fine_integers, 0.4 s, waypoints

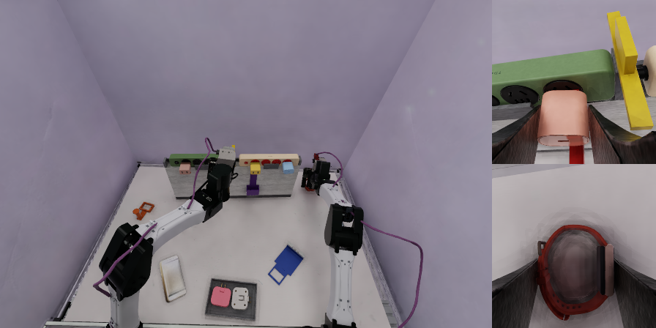R 650 -381 24, 76 -11 -64, -14 -99 -1, 66. L 529 71 262, 99 9 -12, 7 -98 -20, 43. Camera -46 -24 880, 69 -1 -72, 1 -100 3
64987,-38087,2366,27862,-2016,13115,6612,52943,7133,26249,-22134,1205,-19386,4315

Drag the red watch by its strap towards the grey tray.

65112,-38191,2397,27792,-2111,13127,6212,52404,7156,22993,-23031,1294,-19031,0
